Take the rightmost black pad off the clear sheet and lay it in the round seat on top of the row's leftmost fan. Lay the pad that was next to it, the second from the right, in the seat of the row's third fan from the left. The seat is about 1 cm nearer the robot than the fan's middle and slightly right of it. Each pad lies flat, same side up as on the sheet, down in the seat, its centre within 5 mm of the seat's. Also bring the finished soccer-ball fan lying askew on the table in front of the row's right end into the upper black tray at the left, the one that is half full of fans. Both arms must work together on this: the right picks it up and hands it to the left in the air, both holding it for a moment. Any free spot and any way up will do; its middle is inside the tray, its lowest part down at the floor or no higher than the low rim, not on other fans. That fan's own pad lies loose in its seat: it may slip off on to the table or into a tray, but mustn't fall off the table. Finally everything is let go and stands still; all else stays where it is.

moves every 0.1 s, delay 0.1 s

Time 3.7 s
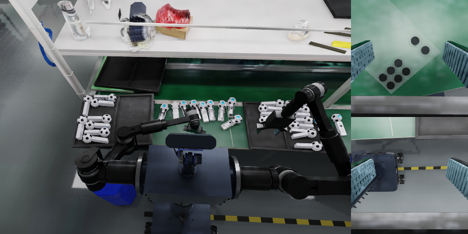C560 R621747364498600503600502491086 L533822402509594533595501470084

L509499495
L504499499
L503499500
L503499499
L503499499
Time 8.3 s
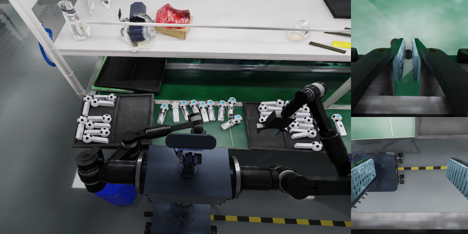C560 R621747364498600503600502491086 L539828403511593536595501470007

L500500500500500500495
L499500500500500500495
L500500499500500499495
L500494500500500500509
L500488501
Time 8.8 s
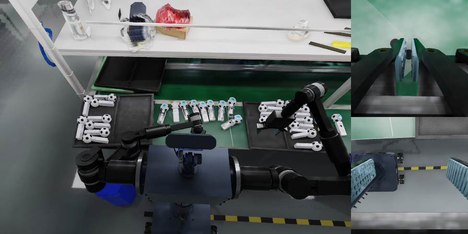C560 R621747364498600503600502491086 L539827403511593536595500469007

L500486500
L500486500
L500489500
L500489500
L500487500
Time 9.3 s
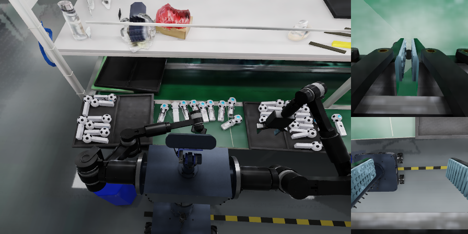C560 R621747364498600503600502491086 L539821402511593536595501469007

L500486500
L499485500
L499485500
L500486501
L500491501
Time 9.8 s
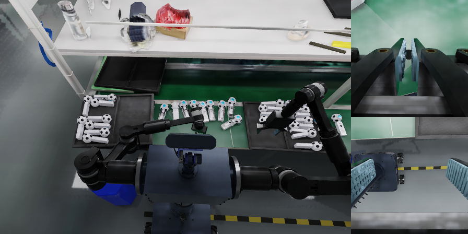C560 R621747364498600503600502491086 L539813403511593536595501469007

L500496500
hold
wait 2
L497500503
L489502510
L478504518501500499500
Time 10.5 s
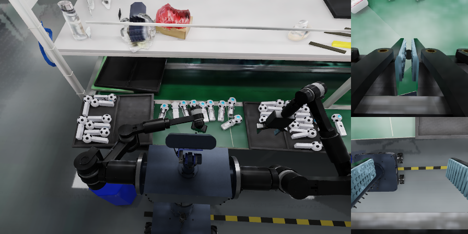C560 R621747364498600503600502491086 L536812405511593536595500470007

L467505526
L456506530501499499500
L449506532502499499500
L442506532502499499500
L437505529502498499500
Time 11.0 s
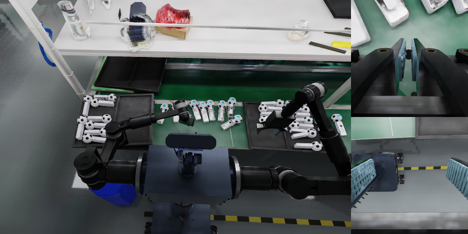C560 R621747364498600503600502491086 L514815420513591539595499470007

L435503525503499500500
L436501519503499500500
L438500514
L441499510502498500500
L449498506503498500500
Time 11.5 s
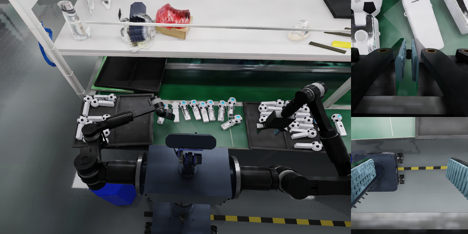C560 R621747364498600503600502491086 L480815431513589544596500472007

L460498502
L471498500501500500500
L483499500
L493499500
hold
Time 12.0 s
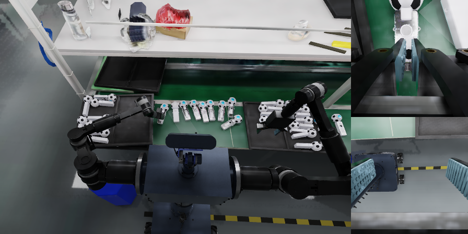C560 R621747364498600503600502491086 L469815432512588545596501472007

hold
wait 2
L501501505
L502502509
L503502509
L503501508
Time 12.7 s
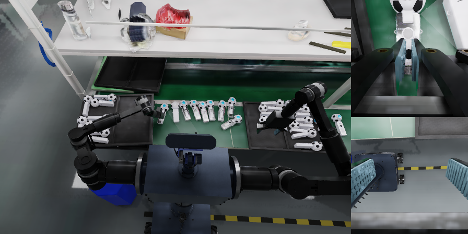C560 R621747364498600503600502491086 L470815435512588545596501472007

L502501507
L502502506
L502501506
L502501505
L501501503
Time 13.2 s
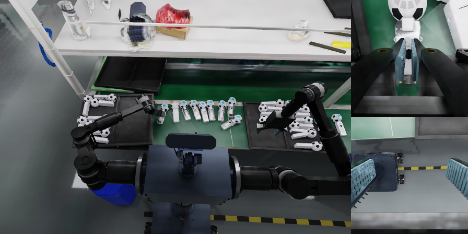C560 R621747364498600503600502491086 L471816438512589545596501472007

L501501502
L501502503
L501502503
L501502503
L501502503
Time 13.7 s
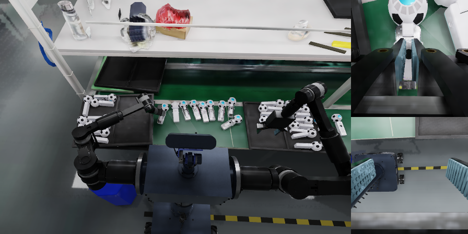C560 R621747364498600503600502491086 L471817440512588545596501472007

L501502502
L501502501
L501502501
L500501502
L500501502
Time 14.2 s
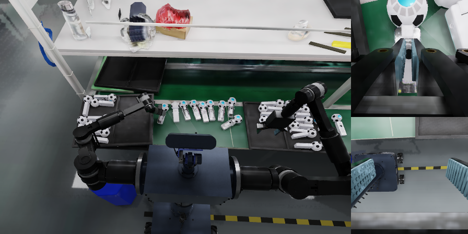C560 R621747364498600503600502491086 L471817441512588545596501472007

L501502502
L501502501
L501501501
L501501502
L501501502
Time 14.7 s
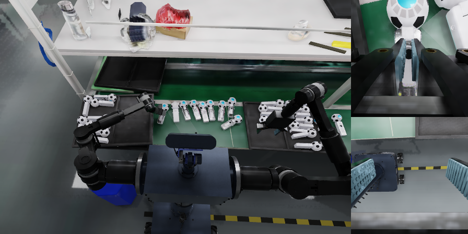C560 R621747364498600503600502491086 L472818442512588545596501472007

L500502501
L500502502
hold
hold
hold
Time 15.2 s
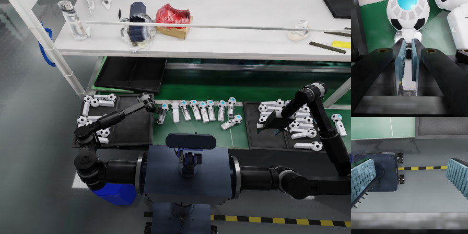C560 R621747364498600503600502491086 L472819443512588545596501472007

hold
L501500499501500500514
L500500500501500500506
L500500500
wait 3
L500496500
L500492500
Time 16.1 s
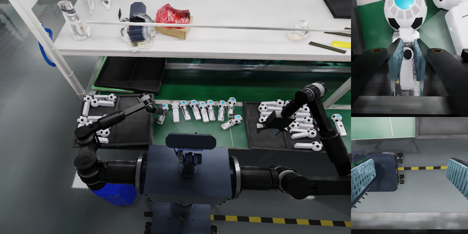C560 R621747364498600503600502491086 L473818442513588546596501471014

L500488500500500500515
L500486500500500500515
L500486500500500500512
L499490500
L499496500
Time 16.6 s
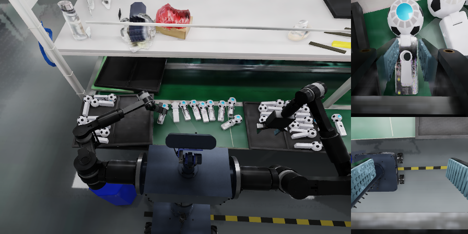C560 R621747364498600503600502491086 L473812442513588546596500472026

hold
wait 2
L502490494499499499500
L505466479497498499500
L506444459495498500500
L503437444494499501500
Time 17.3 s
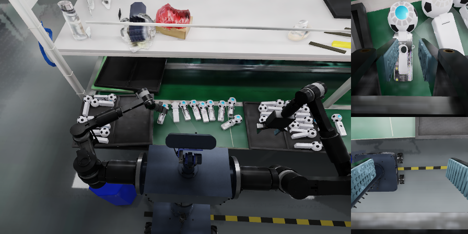C560 R621747364498600503600502491086 L474795429512591541596499474026

L496447443494499503500
L494467462497499503500
L497487485
L499497497
hold
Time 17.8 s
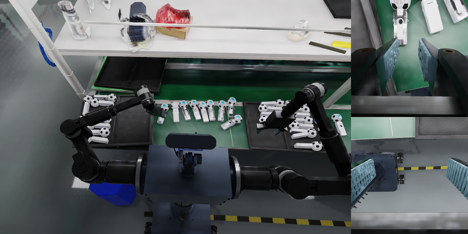C560 R621747364498600503600502492086 L472784416509592537597500475026

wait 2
R500501502
R499504509500500499500
R497509519501500497500
R494515527501500495500
R490520533501500495500
R486525539502499495500
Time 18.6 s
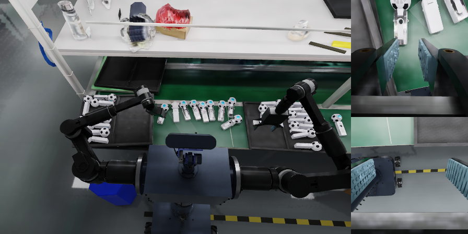C560 R619753376504600504600496491086 L472784416509592537597500475026

R480532543502498494500
R472539544502497494500
R463545543502495496500
R454551540503494497500
R445556534503493498500
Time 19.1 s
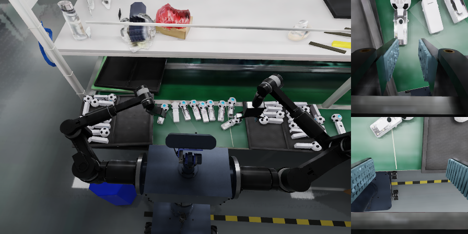C560 R601777402513599511599487497086 L472784416509592537597500475026

R437558527503491500500
R431559518503491501500
R426558508503491502500
R424554500502491504500
R425549493502492505500
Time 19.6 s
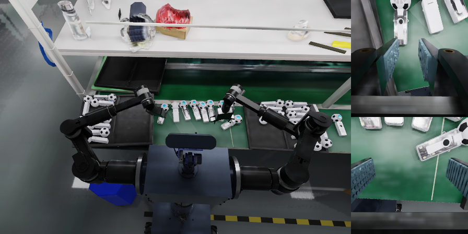C560 R567804411508598518599490511086 L472784416509592537597500475026

R430542487502493505500
R435535483501493505500
R447526484500494505500
R460518487500496504500
R478510492
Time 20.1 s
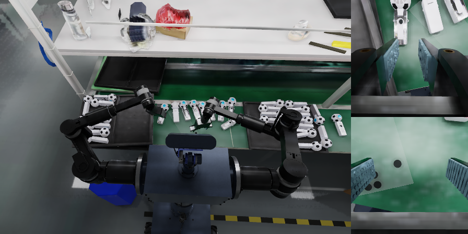C560 R537821406497598520598499521086 L472784416509592537597500475026

R491504496
R498501499
hold
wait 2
R500502501500499501460
R500504502500499501460
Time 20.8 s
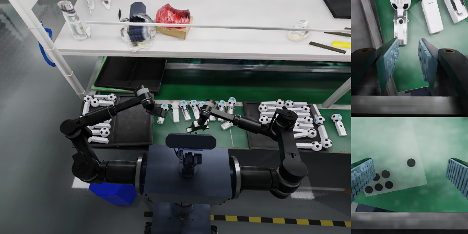C560 R534822405496598520598500522068 L472784416509592537597500475026

R500504501500500500460
R500503501500500500460
R500503501500500500474
R500503501500500500488
R500503501
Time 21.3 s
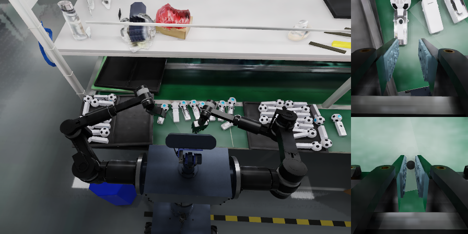C560 R534824406496598520598500521010 L472784416509592537597500475026

R500502501
R500502501
R500502501
R500502501
R500502501
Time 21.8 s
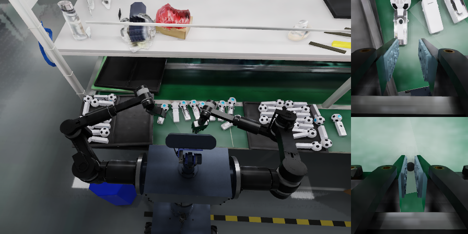C560 R534825407496598520598500521010 L472784416509592537597500475026

R499502501
R499503500
R500503501
R500502501
R500502501
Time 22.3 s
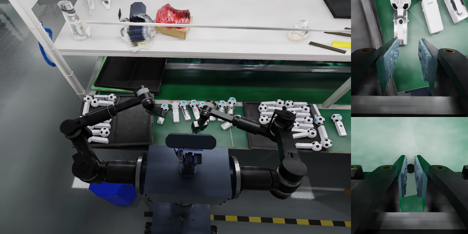C560 R534827407496598520598500521010 L472784416509592537597500475026

hold
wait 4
R500501500
R500502500
R500502501
R499503501
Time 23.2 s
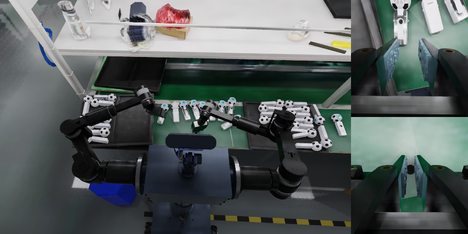C560 R534827407496598520598500522010 L472784416509592537597500475026

R499503500
R500502500
hold
hold
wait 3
R500501500500500500495
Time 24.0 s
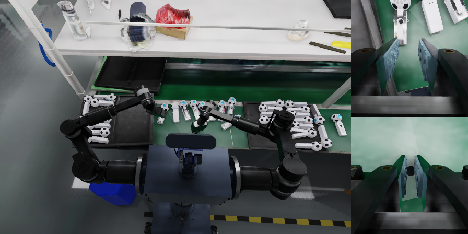C560 R534828407496598520598500522010 L472784416509592537597500475026

R500501500500500500495
R500500500500500500495
R500500500500500500495
R500500500500500500495
R500500500500501500495
R500494500500501500509
R500488500
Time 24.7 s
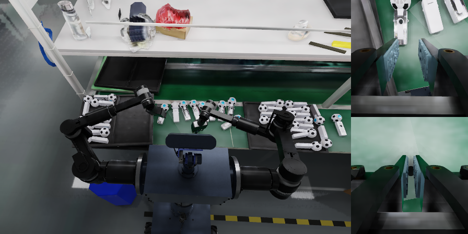C560 R534828407496598520598500521007 L472784416509592537597500475026

R500487499
R500487501
R500487501
R500486500
R500486500
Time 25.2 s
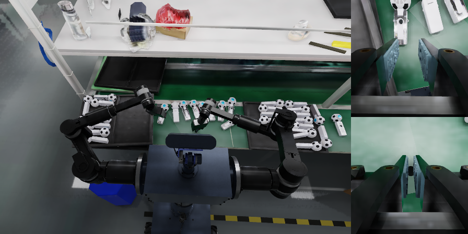C560 R534820407496598520598500521007 L472784416509592537597500475026

R500486501
R500486501
R500490500
R501496500
hold
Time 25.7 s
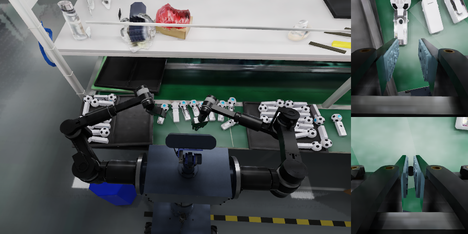C560 R534815407496598520598500521007 L472784416509592537597500475026

hold
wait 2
R494500510502499501500
R481501534506497503500
R468502557511494504500
R464501566513493504500
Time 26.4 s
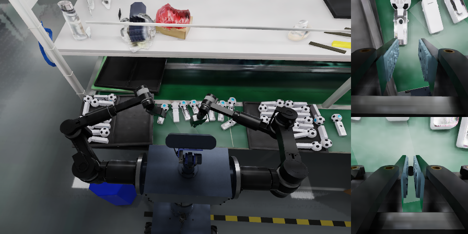C560 R527815422492595529597501526007 L472784416509592537597500475026

R468497559512494503500
R482498538508497502500
R491499513503499501500
R498500501
hold
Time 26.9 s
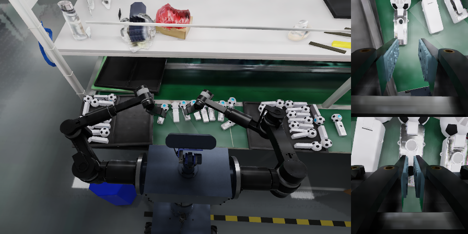C560 R519814439487591540595500532007 L472784416509592537597500475026

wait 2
R498501505
R497501509
R496501508
R496501507
R497501507
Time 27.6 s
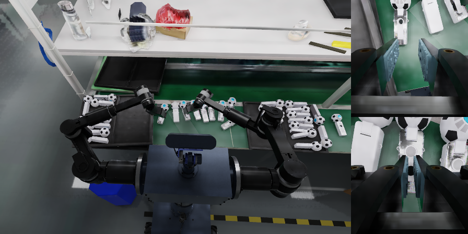C560 R518815442487591540595499531007 L472784416509592537597500475026

R497501506
R497501505
R498501505
R499500503
R499501502
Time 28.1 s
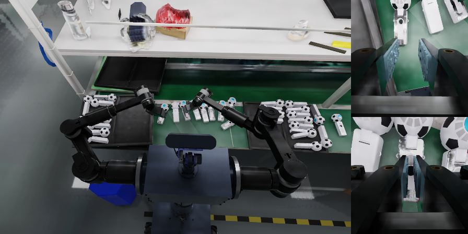C560 R517816445487591540595500531007 L472784416509592537597500475026

R498502502
R498502502
R498502503
R499502502
R499502501
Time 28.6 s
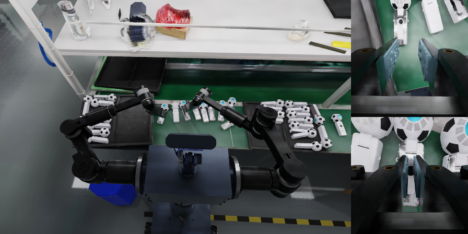C560 R517816447487591540595499531007 L472784416509592537597500475026

R499502502
R499501502
R499501501
R499502502
R499502502
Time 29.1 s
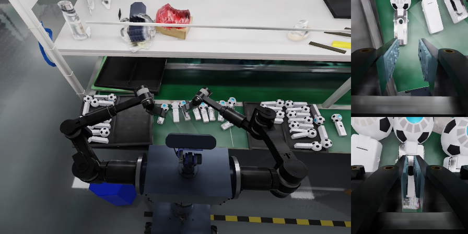C560 R517817448487591540595499531007 L472784416509592537597500475026

R499501501
R499501501
R499501502
R499501502
R499502501
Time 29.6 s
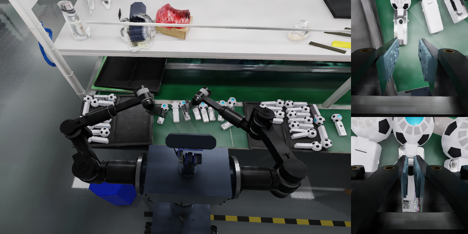C560 R516818449487591540595499531007 L472784416509592537597500475026

hold
hold
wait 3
R500500501500500500514
R500500501501500500506
hold
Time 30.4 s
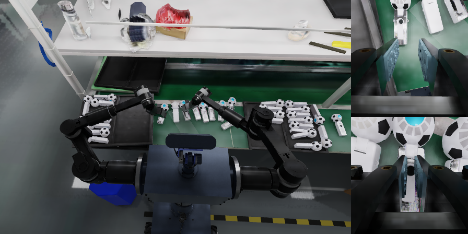C560 R516818450488591540595499531015 L472784416509592537597500475026

hold
hold
hold
R500496500
R500492500
R500488500500500500540
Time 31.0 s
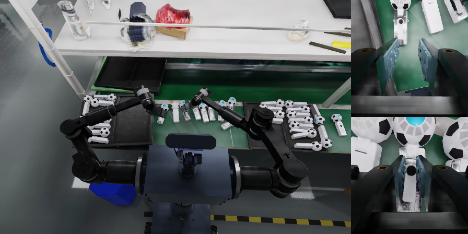C560 R516818449487591540595499532014 L472784416509592537597500475026

R500487500500500500540
R500486501500500500540
R501486501500500500532
R501486501500500500520
R500486500500500500511
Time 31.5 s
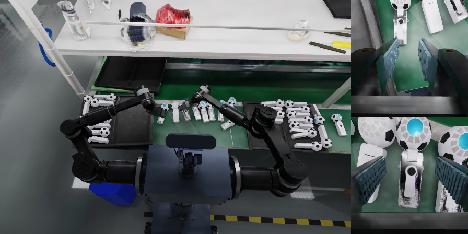C560 R516810449487591540595500532072 L472784416509592537597500475026

R500491500
R500497501
hold
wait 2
R505500500499502500500
R519503501497507501500
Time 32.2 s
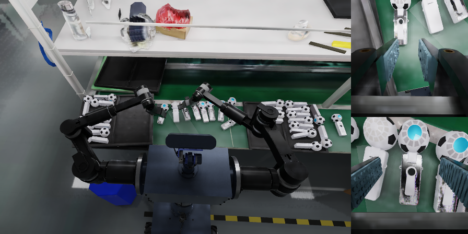C560 R516808449487591539595500531073 L472784416509592537597500475026

R536507501494514503500
R553509501492521503500
R568510500490527503500
R574510494489530504500
R581509489488533504500
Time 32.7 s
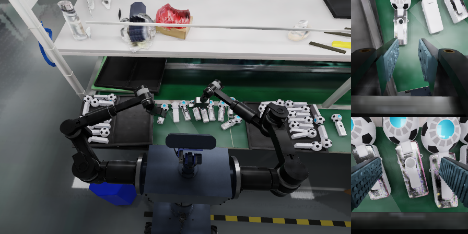C560 R546813446495596528599509487073 L472784416509592537597500475026

R582507483488534504500
R579504478488535503500
R575502474489534502500
R566500473490531502500
R557499473491528502500
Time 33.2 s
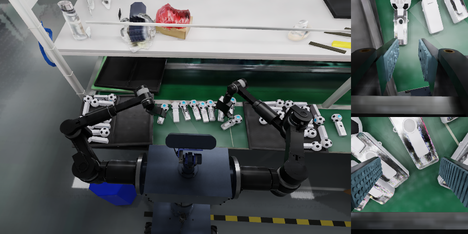C560 R588815431500600506566504425073 L472784416509592537597500475026

R545498475493523501500
R533498480495516500500
R520498489497510500500
R507499496499504500500
hold
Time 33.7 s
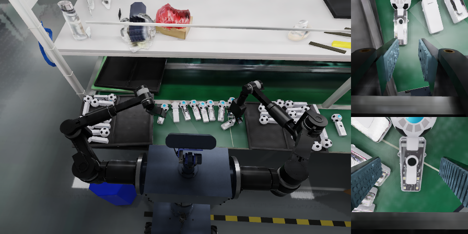C560 R599814423500600500548500412073 L472784416509592537597500475026

hold
hold
hold
R501506501500500500492 L500500500500500500540
R503512501500501500492 L500500500500500500540
R502513501500500500491 L499500501500500500537
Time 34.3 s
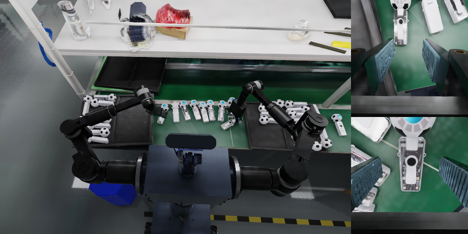C560 R600815423500600500548500412066 L472784416509592537597500475056

R504514501 L500500500500500500518
R503514501500501500500 L500500500500500500508
R502509500
R500509500
R500512500
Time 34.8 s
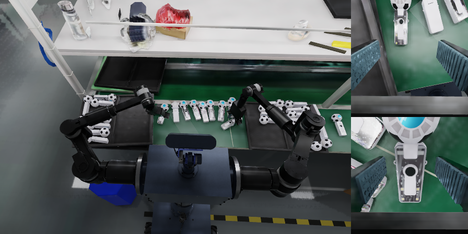C560 R601822424500600500547500412064 L472784416509592537597500475072

R500512500
R500511500
R500511499
R500507499
R499502500500500500492
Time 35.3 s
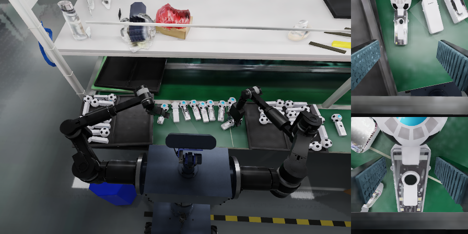C560 R601827423500600500547500411064 L472784416509592537597500475072

R499500500500500500492
R500500500500500500484
R500500500500500500484
R500500500500500500484
R500500500500500500484
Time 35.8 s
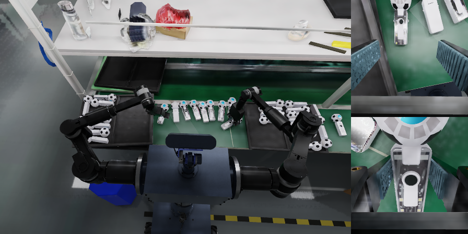C560 R601827424500600500547500412042 L472784416509592537597500475072

R500500500500500500492
R500500500500500500492
R500496500500500500492
R500493500
R500493501
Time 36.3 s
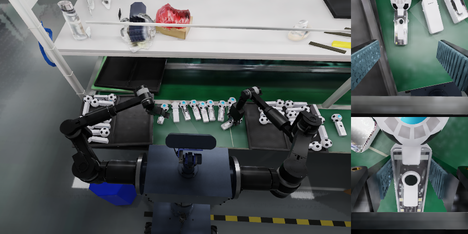C560 R601827423500600499546499411042 L472784416509592537597500475072

R500493500
R500494500
R500495500
R500495500
R501495500
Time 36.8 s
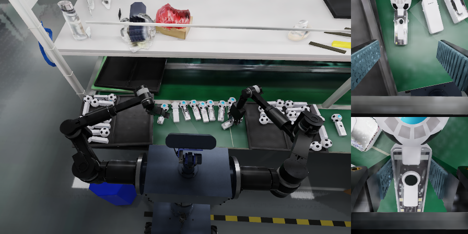C560 R601824423500600500547499411042 L472784416509592537597500475072

R500496501
R500496500
R500496500
R500497500
R500497500
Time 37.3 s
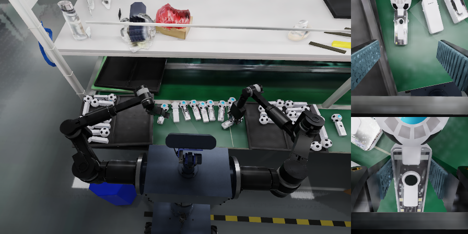C560 R601822423500600500546499411042 L472784416509592537597500475072

R500498500
R500498501
R500497500
R500497500
R500498500
